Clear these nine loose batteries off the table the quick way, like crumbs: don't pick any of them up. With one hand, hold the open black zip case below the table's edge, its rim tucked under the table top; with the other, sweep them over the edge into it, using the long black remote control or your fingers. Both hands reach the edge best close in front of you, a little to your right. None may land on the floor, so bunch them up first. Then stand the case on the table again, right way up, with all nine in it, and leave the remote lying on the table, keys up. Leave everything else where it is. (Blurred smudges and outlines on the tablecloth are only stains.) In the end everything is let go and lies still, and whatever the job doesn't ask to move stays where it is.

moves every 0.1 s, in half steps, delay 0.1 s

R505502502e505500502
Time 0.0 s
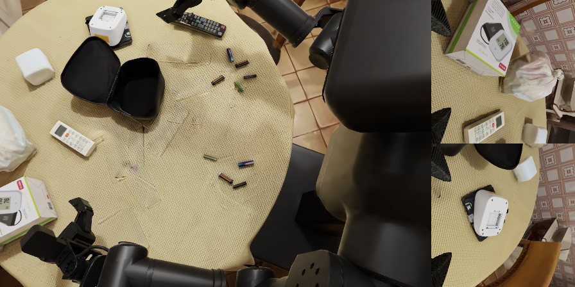C575 R449702416419558510514502599095e565660355 L389706263437559549561500579095e513661220

R516508509503502501500e522502506
R533518517506504500500e546502514
R550528519508502499500e569502522
R566534519510502498500e586496526
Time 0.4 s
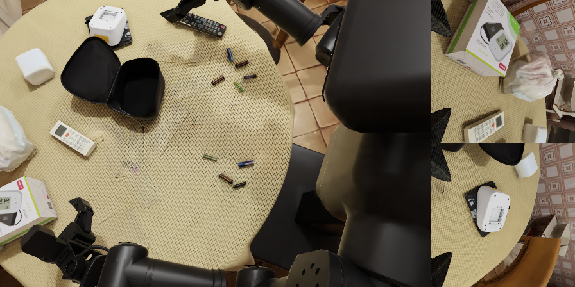C575 R453704419419557513516500599095e571660357 L389706263437559549561500579095e513661220

R581540520510506498500e600490529
R591542512507506497500e609480532
R598546504504506494500e610470534
R601546499502508493500e606460535
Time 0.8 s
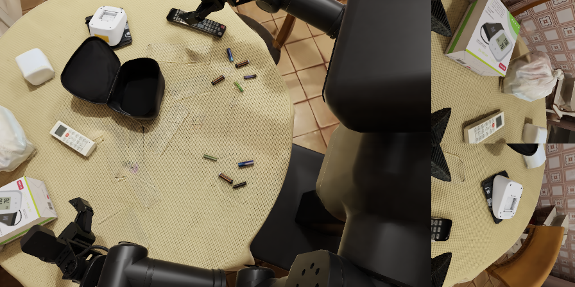C575 R467710422419555520521495598095e590657363 L389706263437559549561500579095e513661220

R602546492497508493500e600452536
R602546486494508491500e591446535
R599544485494510490500e578444534
R590542484493510488500e563446529
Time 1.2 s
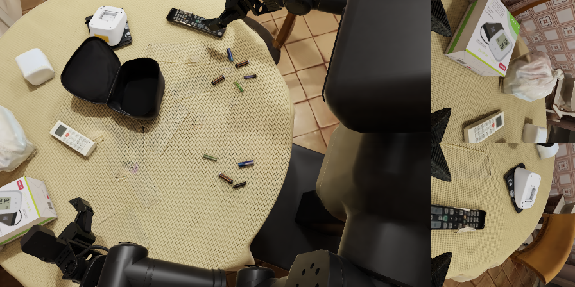C575 R486717421422558525529498596095e608648370 L389706263437559549561500579095e513661220

R578536484493510488500e546454525
R559528487496508491500e533464519
R537518490498502494500e520476512
R516508492e509490505
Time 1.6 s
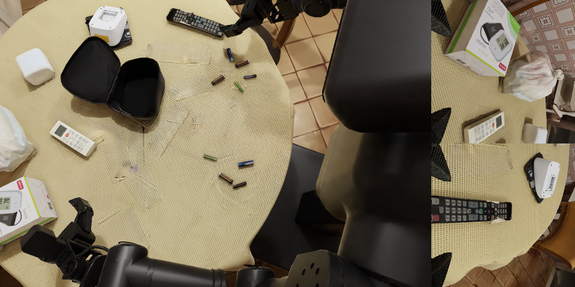C575 R500723420428564528536499593095e617640375 L389706263437559549561500579095e513661220

R503500497
hold
hold
hold
R498508494500500500477 L510500509496506500460
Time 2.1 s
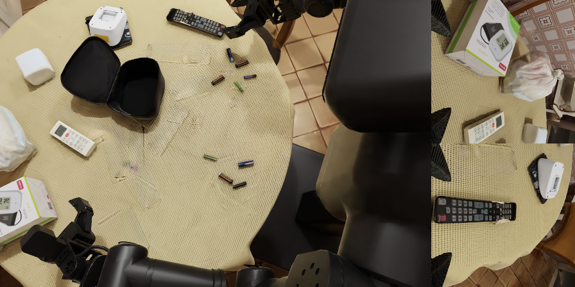C575 R501724419429564528536500593095e618639375 L389706263437559549561500579095e513661219

R496514491500498500477 L517500517492512501460
R492530490500498500481 L540502540484526502464
R486542491500498500491 L559506556477536502479
R483546494 L574506574468548502493e486482448
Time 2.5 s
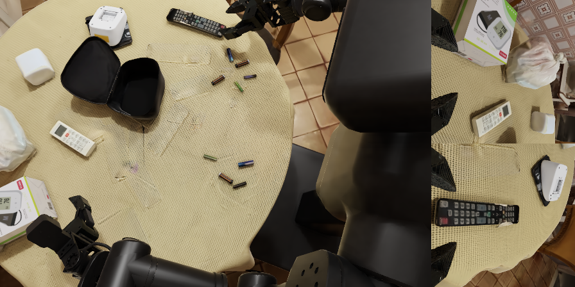C575 R500729417428565527534499594072e615642374 L396705270444564553573509568056e511659215

R478542500 L584508581464554501500e471474447
R480530504 L581506586463556504500
R484522502 L578506590464556506500
R490510502 L575506591465556505500
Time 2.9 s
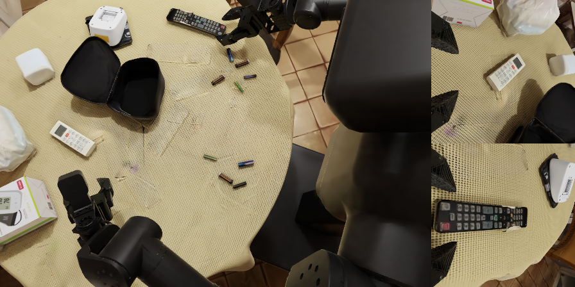C575 R497735417428565526534499594072e611645373 L410707284461576552591522536055e506655209

R496504500 L572506590465556503500
L566506590463556504500
L562506592464556506500
L560508592465556505500
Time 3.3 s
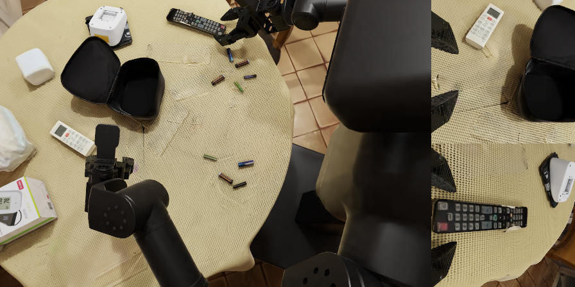C575 R496736418428564527534499594072e610646373 L425709302479588543596527491055e493649213

L559508595465556505500
L553508595464556506500
L551508596464556506500
L540508585468550506500
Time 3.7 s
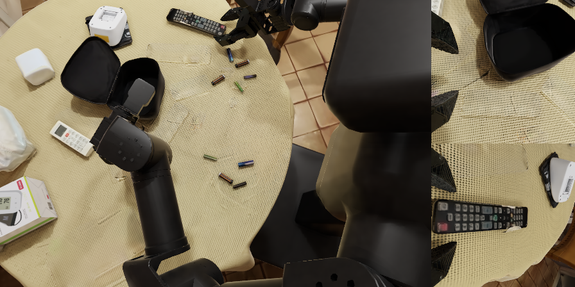C575 R496736418428564526534499594072e610646373 L438712321491597525582521447055e483642231

L534508575472542505500
L520506550480528504500
L511502532488518503500
L502502510493508503500
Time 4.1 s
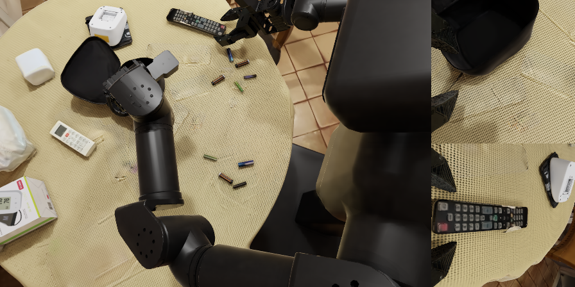C575 R496736418428564526534499594072e610646373 L445713334494599510565512425055e480636249

hold
hold
hold
hold
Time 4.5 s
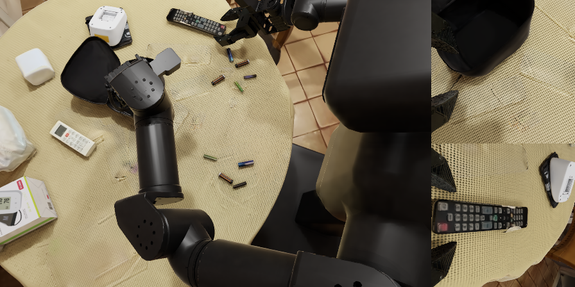C575 R496736418428564526534499594072e610646373 L445713335493599508563511423055e480635252

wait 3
R500500500500500500460 L497510499497502497481
R500500500500500500460 L494520500493504494481
R500500500500500500460 L492538501493506492485
R500500500500500500460 L490550502491506493494
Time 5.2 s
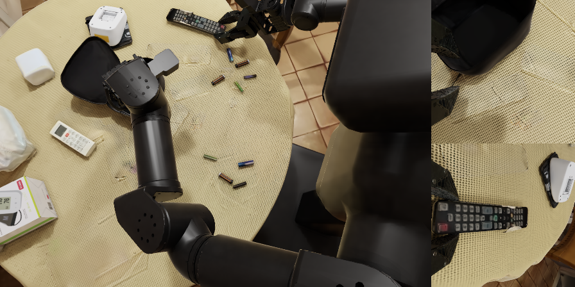C575 R496736418428564526534499594049e610646373 L445716335496600505561506421040e480634255

R500500500500500500460 L492556497492504497500
R500500500500500500460 L496554500
L501544497
L499530496
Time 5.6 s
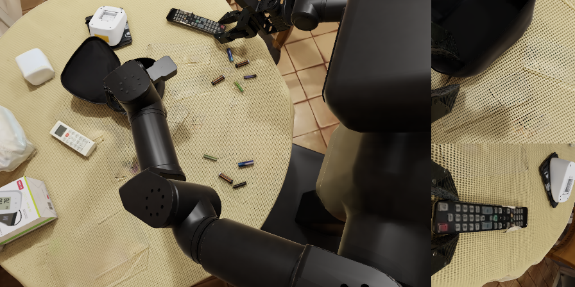C575 R496736418428564526534499594049e610646373 L444727336499600502560502420037e483632263

L493512498e490482506
L492502497
L494498500
hold
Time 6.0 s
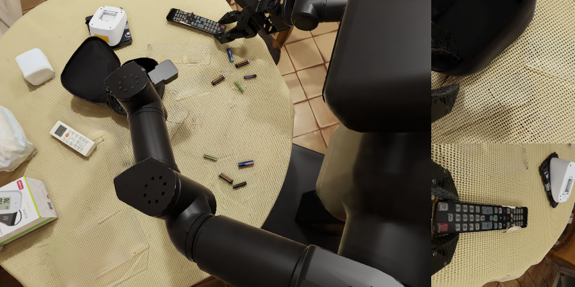C575 R496736418428564526534499594049e610646373 L444730335498600502559503420037e481630264

hold
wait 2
R500494500 L501500502500500500463
R500488500 L500500500500500500463
R506474498 L500500500500500500474
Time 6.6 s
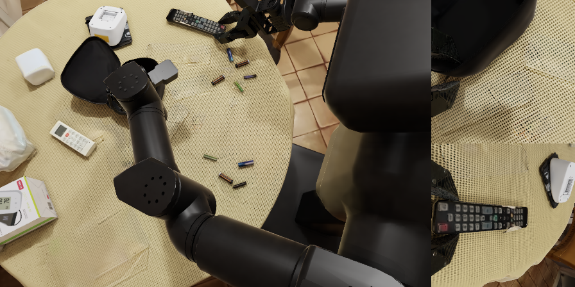C575 R496736417428565526534500594049e610646373 L444730335498600502559503420019e481630264

R508460499500502500490 L500500500500500500490
R528464485500508500490 L500500500500500500491
R547472471502512499490 L500500500500500500491
R566492450499516498490 L500490500
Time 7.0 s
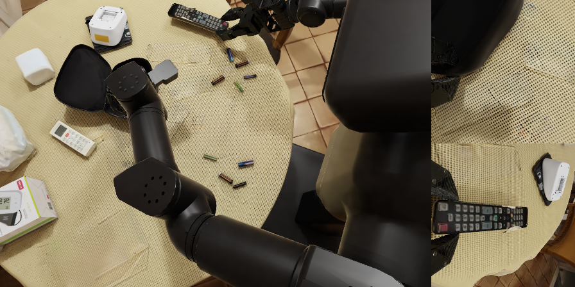C575 R501729414430564531539499592049e617643370 L444730335498600502560503420010e481630263

R576500442498520501490 L501480497
R581504438498520501490 L506476472500496500491
R583504439497520499490 L511478446500492500491
R582502440497522499490 L522488418502490499491
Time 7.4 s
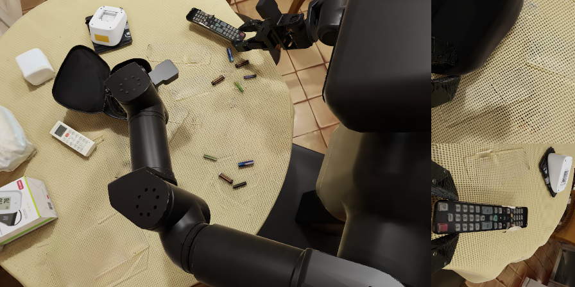C575 R514729405434564539550499586049e627640361 L444726331498600502561503421010e478630257

R582502442500522500490 L529496405502488499491
R581504438498520501490 L532500395502486499491
R582506435497522499490 L532498397502486499491
R581502438497522499490 L532498395502486499491
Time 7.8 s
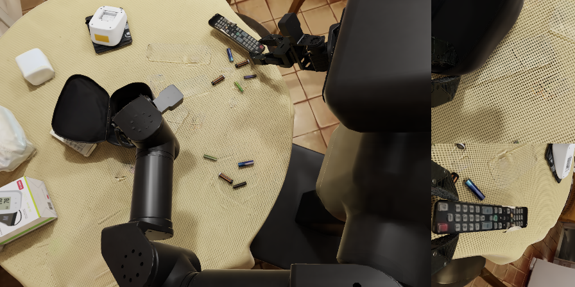C575 R530729394441564549563499577049e636635347 L449726310497600501568503427010e474632234

R578502437496520500490 L530498396503486501491
R572502448497518499490 L530498396503486501491
R562504454499516498490e518474474 L531498398502486499491
R543514466499512498490e507490495 L524500413502488499491
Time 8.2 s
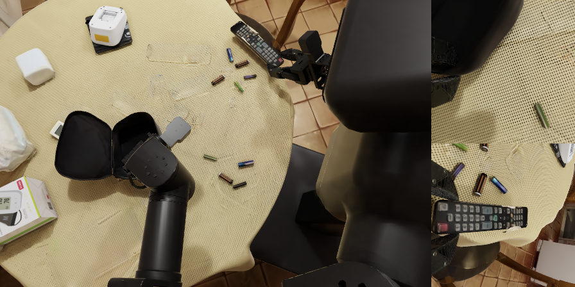C575 R546728382449564558575500566049e641630335 L457726286497600502576504435010e477632212

R526530473497504499490 L517500429500490500491
R507532486 L511506457500492500491
R494534491 L504514477
R487518494e485520523 L501518491
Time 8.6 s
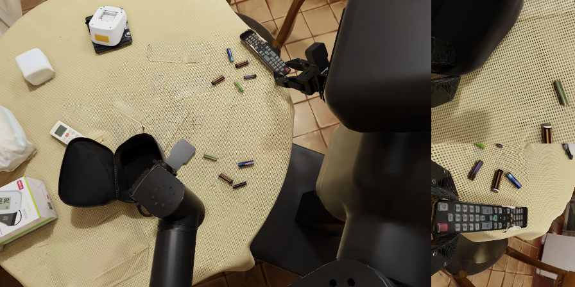C575 R549734378451565558576500565049e641631334 L459727276497600501579504439010e480631202

R484504493e491512532 L499518496
R488500496 L496510501
R496500500 L497500503
hold
